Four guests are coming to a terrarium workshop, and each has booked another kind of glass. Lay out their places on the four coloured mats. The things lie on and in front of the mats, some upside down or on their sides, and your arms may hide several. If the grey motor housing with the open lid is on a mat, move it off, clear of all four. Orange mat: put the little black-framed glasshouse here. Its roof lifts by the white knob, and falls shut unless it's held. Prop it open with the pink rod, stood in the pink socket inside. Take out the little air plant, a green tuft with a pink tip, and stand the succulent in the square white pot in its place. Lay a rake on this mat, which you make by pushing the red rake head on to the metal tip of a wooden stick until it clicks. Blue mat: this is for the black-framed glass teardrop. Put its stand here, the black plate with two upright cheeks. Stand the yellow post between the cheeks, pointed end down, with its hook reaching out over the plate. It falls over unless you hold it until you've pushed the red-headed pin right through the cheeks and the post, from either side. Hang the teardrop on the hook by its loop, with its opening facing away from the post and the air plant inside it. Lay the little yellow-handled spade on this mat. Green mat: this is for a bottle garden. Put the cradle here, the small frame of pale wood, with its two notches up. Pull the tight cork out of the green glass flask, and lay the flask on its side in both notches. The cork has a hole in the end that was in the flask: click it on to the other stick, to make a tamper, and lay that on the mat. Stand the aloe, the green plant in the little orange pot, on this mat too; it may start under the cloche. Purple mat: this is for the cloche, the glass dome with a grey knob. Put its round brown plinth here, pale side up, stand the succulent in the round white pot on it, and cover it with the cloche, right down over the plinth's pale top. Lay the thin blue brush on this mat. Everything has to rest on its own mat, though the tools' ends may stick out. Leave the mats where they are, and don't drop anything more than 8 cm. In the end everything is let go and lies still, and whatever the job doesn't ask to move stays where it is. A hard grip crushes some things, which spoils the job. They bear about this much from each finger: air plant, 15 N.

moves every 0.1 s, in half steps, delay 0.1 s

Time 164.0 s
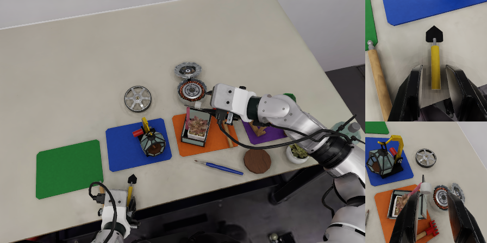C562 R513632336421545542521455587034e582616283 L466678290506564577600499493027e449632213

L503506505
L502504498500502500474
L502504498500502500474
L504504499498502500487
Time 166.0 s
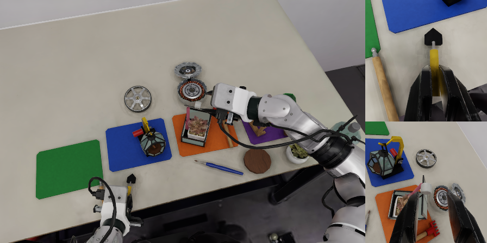C562 R513632335421544542521456587034e582616283 L466674289506566575600499492009e447630214

L499488506
L500488508
L501490506
L501494504
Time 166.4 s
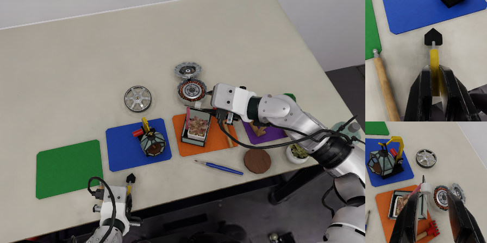C562 R513632335421544542521456587034e582616283 L466673290506565576600500492009e447630214

L500496502
hold
hold
hold
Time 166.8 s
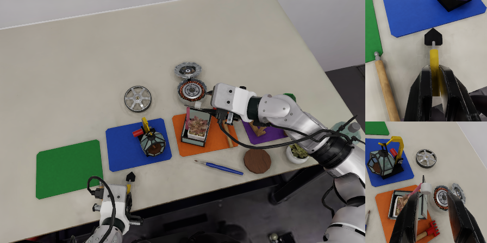C562 R513632335421544542521456587034e581616283 L466673290506564576600500492009e447630214

hold
R500476516493514505500
R501450533486528509500
R500432545481538512505
R501434548477540511505
R506442546477542511506
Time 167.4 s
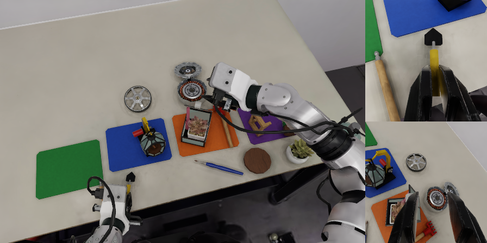C562 R513620343428544554542466584039e576611287 L466673290506564576600500492009e447630214

R508448545477542509500
R511454543479544510500
R510458545479544510500
R515466542482544508506
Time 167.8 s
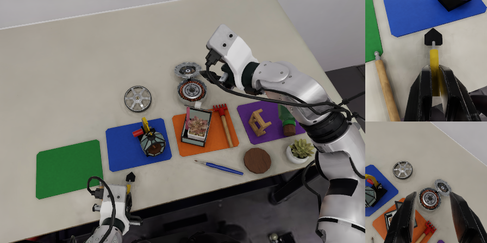C562 R513611350438545564561477576041e569605290 L466673290506564576600500492009e447630214

R517472541482544508506
R523482536484544509508
R523490534486544509506
R526494529488542509508
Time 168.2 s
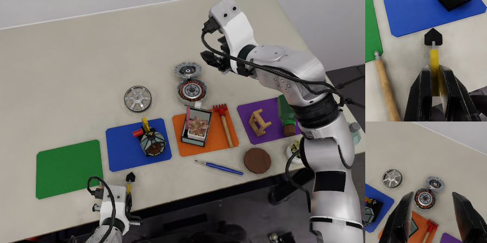C562 R516607356453549574580488558051e561601292 L466673290506564576600500492009e447630214

R529496527489542512505
R532500522489542512507
R533502518491540514505
R532506511491540514507
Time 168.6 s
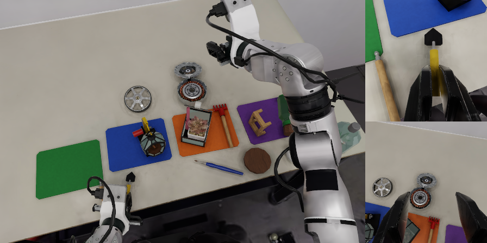C562 R522608361470551580593499536059e557601293 L466673290506564576600500492009e447630214

R533510508491540514505
R529520500489538514507
R530522497489538514505
R525526489491538514505
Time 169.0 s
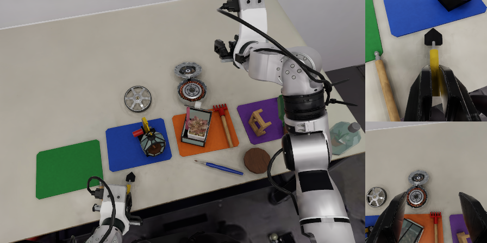C562 R529613362485556581599509512067e554606293 L466673290506564576600500492009e447630214

R522526485491540512500
R519532480491540512500
R520534476491540510500
R520538474490540508500
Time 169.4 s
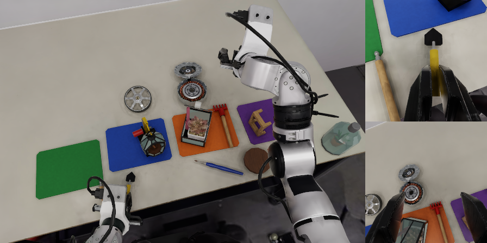C562 R534621358501563578597517485070e551614292 L466673290506564576600500492009e447630215

R518538473488538508500
R518542473487538505500 L492492527502492498492
R518546473487538505500 L484484552504482499492
R518548473485538503500 L477484566502476500492
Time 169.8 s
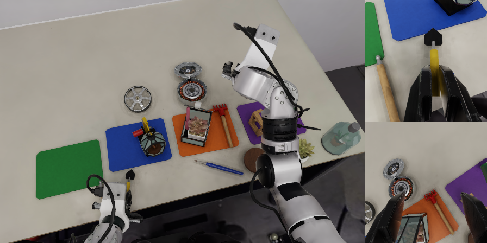C562 R538631354514572569590520461070e546622290 L465670295503561579600500496009e447632218

R527550473484540500500 L476494562496476499492
R537550474482542498500 L477500563494476501492
R532548475484538496500 L481506565492474498492
R528544478484536496500 L489512565492474498492
